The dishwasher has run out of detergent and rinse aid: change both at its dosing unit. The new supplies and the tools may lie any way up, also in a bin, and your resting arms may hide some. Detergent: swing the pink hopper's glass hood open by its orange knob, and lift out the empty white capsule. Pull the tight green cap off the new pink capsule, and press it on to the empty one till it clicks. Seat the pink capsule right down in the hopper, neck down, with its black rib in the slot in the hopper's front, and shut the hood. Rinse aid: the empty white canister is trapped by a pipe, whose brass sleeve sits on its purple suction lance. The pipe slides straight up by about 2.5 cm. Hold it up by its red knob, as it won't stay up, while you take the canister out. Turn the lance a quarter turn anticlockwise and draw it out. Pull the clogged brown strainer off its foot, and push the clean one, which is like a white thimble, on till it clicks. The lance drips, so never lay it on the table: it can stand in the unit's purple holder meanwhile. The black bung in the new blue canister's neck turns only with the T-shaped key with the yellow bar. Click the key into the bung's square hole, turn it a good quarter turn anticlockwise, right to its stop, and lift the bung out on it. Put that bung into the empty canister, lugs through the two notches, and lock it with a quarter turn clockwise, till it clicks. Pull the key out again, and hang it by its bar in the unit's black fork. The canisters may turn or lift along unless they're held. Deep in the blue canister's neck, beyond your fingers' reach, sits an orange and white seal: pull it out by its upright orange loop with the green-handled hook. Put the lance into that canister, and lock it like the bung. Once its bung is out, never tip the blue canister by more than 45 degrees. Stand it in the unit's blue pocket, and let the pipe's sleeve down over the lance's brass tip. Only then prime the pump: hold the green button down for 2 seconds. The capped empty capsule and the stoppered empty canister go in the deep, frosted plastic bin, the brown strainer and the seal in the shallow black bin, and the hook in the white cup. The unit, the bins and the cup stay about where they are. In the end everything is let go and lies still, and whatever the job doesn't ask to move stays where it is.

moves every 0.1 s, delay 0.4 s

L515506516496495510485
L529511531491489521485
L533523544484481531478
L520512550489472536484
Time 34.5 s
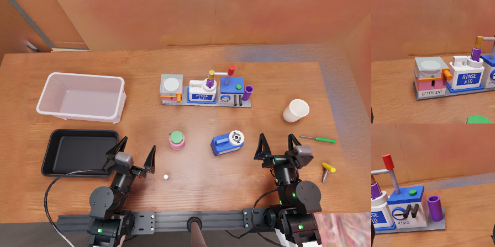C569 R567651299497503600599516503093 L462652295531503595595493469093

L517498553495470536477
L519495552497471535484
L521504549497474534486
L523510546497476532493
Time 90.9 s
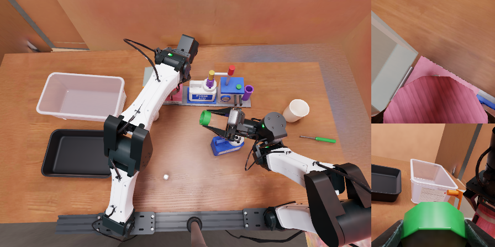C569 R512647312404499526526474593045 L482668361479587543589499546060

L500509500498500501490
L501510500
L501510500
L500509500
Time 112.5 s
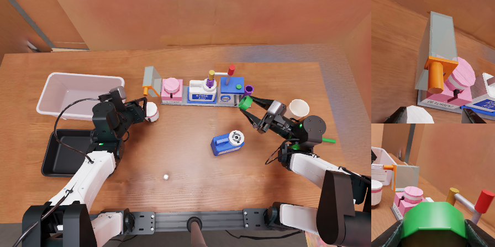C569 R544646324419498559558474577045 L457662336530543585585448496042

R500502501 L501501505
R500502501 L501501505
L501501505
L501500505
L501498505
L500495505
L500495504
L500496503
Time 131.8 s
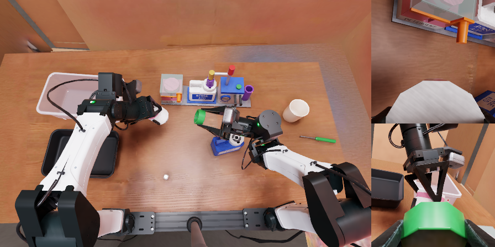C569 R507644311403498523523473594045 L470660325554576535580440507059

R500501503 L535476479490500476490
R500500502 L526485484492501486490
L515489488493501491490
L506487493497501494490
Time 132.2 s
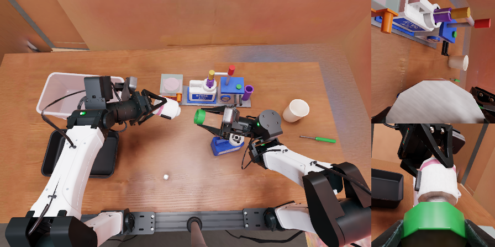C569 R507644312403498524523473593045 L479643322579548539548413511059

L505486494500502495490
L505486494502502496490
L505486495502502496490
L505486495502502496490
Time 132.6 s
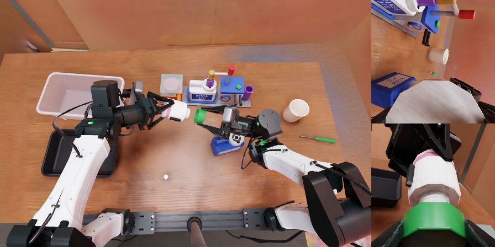C569 R507645312403498525524473593045 L485642319583541537536409519059

L505486495503502496490
L505486494503502497490
L505487494502503497490
L505486494502503497490
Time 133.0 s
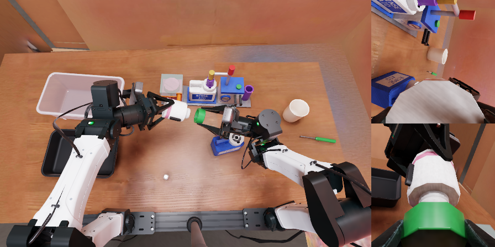C569 R507645312403498525524473593045 L485642319584541537535409521059

L504486494503503497490
L504485495503503497490
L505486495503503497490
L505485495503503497490
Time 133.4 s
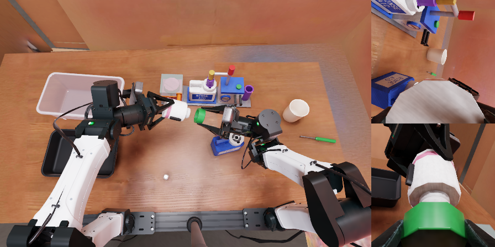C569 R507645312403498525525473593045 L485642319584541537535409521059

L504485495503503497490
L504485495503503497490
L504485495503503497490
L504485496504502497490
L504485496504503497490
L504485496504502497490
L504485496504502497490
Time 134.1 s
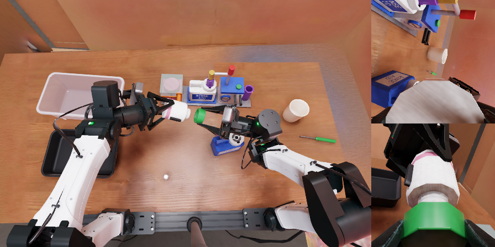C569 R507645312403498525524473593045 L485642319584541536535409522060

L504485495503503497490
L504486495503503497490
L504486495503503497490
L504485496504502497490
L504485496504502497490
R497501501500501501490 L502493498502501498490
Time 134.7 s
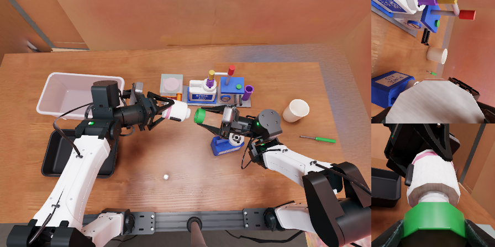C569 R507645312403498525524473593045 L485642319584541537535409521060

R494502502500502502490 L500500499500500500490
R492504504500503502490
R492510506497503502490
R492512507496504502490 L500498500
R492512507496504502490 L501498500
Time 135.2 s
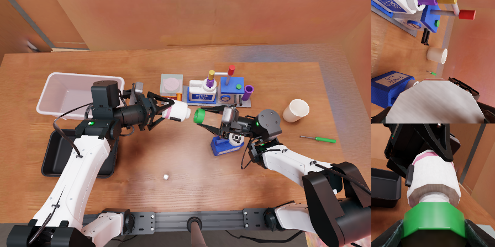C569 R507644312403497525525472593045 L485642319584541537535409521060

R495510506496504501490 L501498499
R499508506496503501490 L501498499
R500507504497502500490 L501498499
R500508503 L501498500
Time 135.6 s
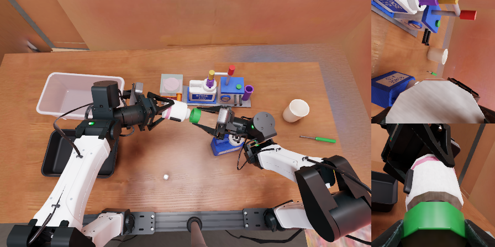C569 R504645313404495526526471592045 L485642319584541537535409521060

R500508502 L501498500
R500508502 L501498500
R500507502 L501498500
R500507502 L500498500
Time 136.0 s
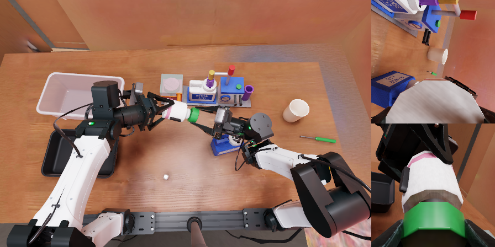C569 R502646314404494529529472591045 L485643319584541537535409522060

R500506502 L500498500
R500506502 L501498500
R500506502 L501498500
R500506502 L500498500
R500506502 L500498500
R500506502 L501498500
R500506502 L501498500
R500504501 L500498500
L501498499
L500498500
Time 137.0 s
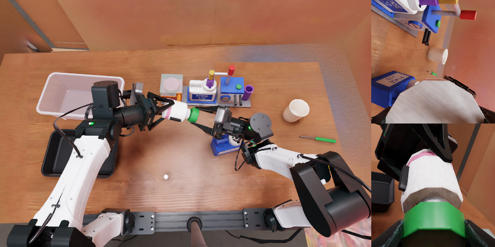C569 R502646314404495529529472591045 L485643319584541537535409522060

L500498500
L501498500
L501498500
L500498500
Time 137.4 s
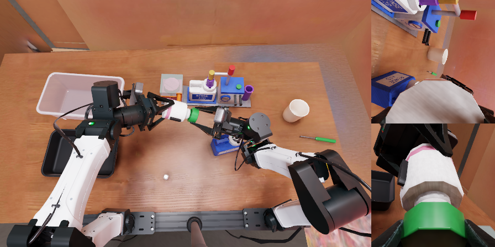C569 R502647314404495529529473592045 L485643319584541537535409522060

L501498500
L501498500
L501498500
L500498500
L500498500
L501498500
L501498500
R497500500500501500490 L500498500
R494499501500502502490 L500498499
R492497501500503502490 L501498500
R491498502499505502490 L501498500
R491496502500506503490 L500498500
R490495502500505503490 L501498500
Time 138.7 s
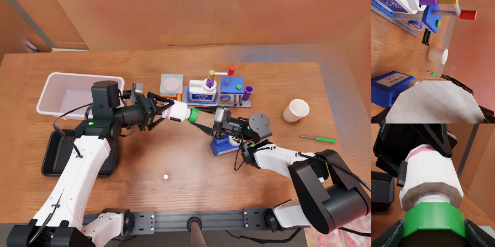C569 R502647314405495529530473592045 L485643319584541537535409522060

R490487494504500503490 L506500492497504498490
R489477486508495504490 L513501485495507496490
R487471481511492505490 L518503479493510494490
R485465477513490506490 L523505474491512493490
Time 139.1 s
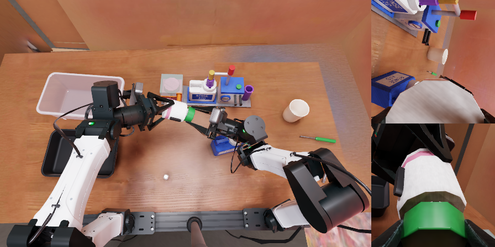C569 R499647315406493534535474590045 L485643319583541537535409522060

R482460474515488507490 L528509469488514493490
R479455471517487508490 L532513464485517492490
R480457473516488507490 L532514466486516492490
R480458475515489507490 L532514468486516492490
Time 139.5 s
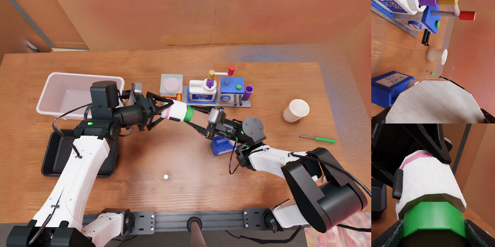C569 R498646315407491535536474589045 L485642319584540537534409521060

R480461477514490507490 L531517469486515493490
R480464480513491506490 L530519470486514494490
R480464480513491506490 L530519470486514494490
R480464479513491506490 L530518470486514494490
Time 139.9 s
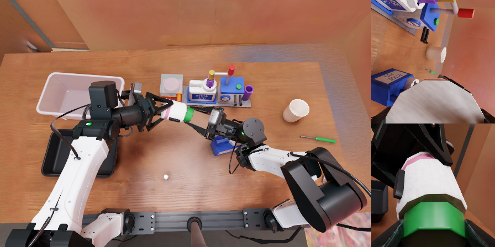C569 R498645314406490533535472590045 L485641318584540536534409522060

R485474486509494504490 L523514479490510495490
R490484493505498502490 L515510488494507497490
R495494499501501500490 L508506497498503499490
R499504505497504499490 L501503505501499501490
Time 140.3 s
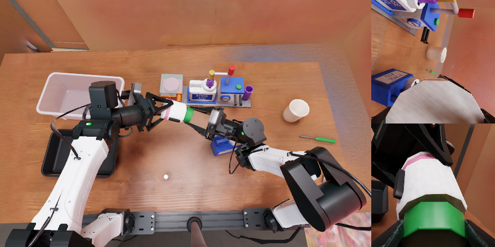C569 R498645314406489533535472590045 L484641318584541536535409522060

R499502504498503499490 L502502503
R499500502 L503502501
L503502500
R499498499 L504501499
R499498499 L504501499
R499497499 L504500499
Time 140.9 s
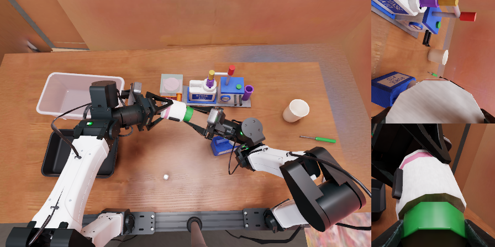C569 R498646315407491536537474589045 L484642319583541537536409522060

R499497499 L504499499
R499497499 L504499499
R499497499 L503500499
R499497499 L503500499
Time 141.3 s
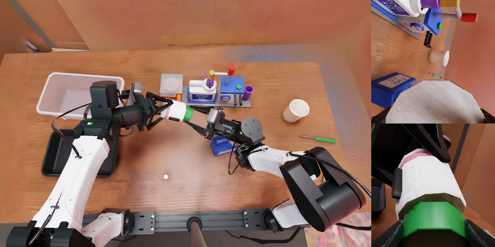C569 R498647315407492536537475589045 L484643319583542538536409522060

R499497498 L504500498
R499496498 L503499498
R499496498 L503499498
R499496498 L504499498
R499496498 L504499498
R499496498 L503499498
R499496498 L503498498
R499496498 L504498498
R499496498 L504498498
R499496499 L504498498
R499496499 L503498498
R499496499 L504498498
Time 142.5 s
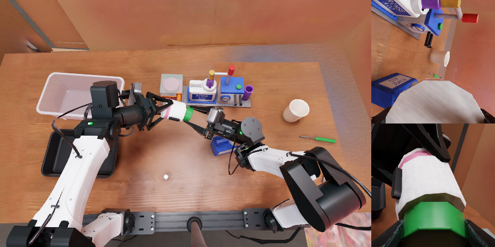C569 R498647315407492537537475589045 L484643319582542538536409522060

R499496499 L504498498
R499496499 L503498498
R499496499 L503498498
R506504498499500500490 L502499499
R514511497498500499490 L500500500500500500490
R517513497498498499490
R517514496499496498490
R514511500502490498490 L497500501
R510509503505485498490 L495501503
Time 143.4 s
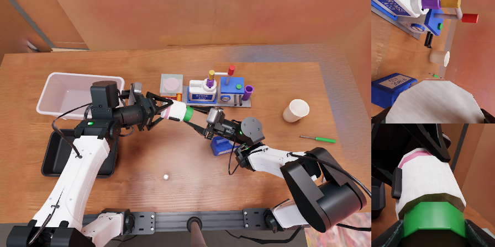C569 R498647315407492537538475589045 L484643319582542538536409522060

R507509504503487498490 L496502503
R506509504500493499490 L496502503500498502490
R504508503 L496502503500498502490
R502508504 L495502503500497502490
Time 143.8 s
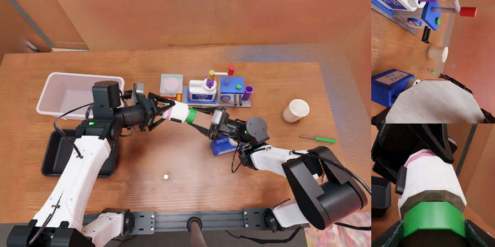C569 R500647314405491529530471591046 L486642318584541536535409521060

R502508505497501500490 L495502503500497502490
R503508505497501500490 L495502503500497502490
R504508506497501500490 L495502503500497502490
R504508506497501499490 L495502503500497502490
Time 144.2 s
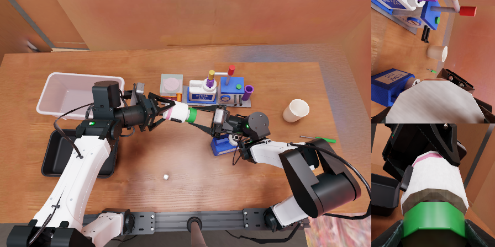C569 R501646314403490520523467592046 L486642318584541535535409521060

R503508506497501499490 L496502503
R503508505497501500490 L496502503
R504508505 L496502502
R504508505497501500490 L496502502
R504508505497501500490 L496502502
R504508505497501500490 L496502502
R504508505497501500490 L496502502
